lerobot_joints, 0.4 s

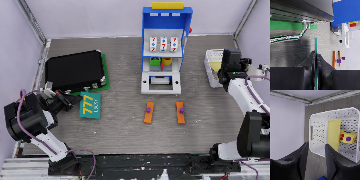R joints -5 80 53 -10 40 85, 396 -416 193, 57 -68 -46, -65 -3 -76, 30. L joints 30 99 20 47 60 -37, 313 300 64, 80 -55 -26, -2 -46 89, 4. Camera -168 15 970, 49 1 -87, -1 -100 -2
{"right_j1.pos": -4.7, "right_j2.pos": 80.5, "right_j3.pos": 53.3, "right_j4.pos": -9.6, "right_j5.pos": 39.9, "right_j6.pos": 84.7, "right_grip.pos": 34, "left_j1.pos": 30.0, "left_j2.pos": 99.4, "left_j3.pos": 19.8, "left_j4.pos": 46.8, "left_j5.pos": 60.4, "left_j6.pos": -37.5, "left_grip.pos": 4}

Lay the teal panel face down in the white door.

{"right_j1.pos": -4.7, "right_j2.pos": 80.5, "right_j3.pos": 53.3, "right_j4.pos": -9.6, "right_j5.pos": 39.9, "right_j6.pos": 84.7, "right_grip.pos": 34, "left_j1.pos": 29.7, "left_j2.pos": 83.3, "left_j3.pos": 21.4, "left_j4.pos": 28.9, "left_j5.pos": 59.1, "left_j6.pos": -38.6, "left_grip.pos": 0}
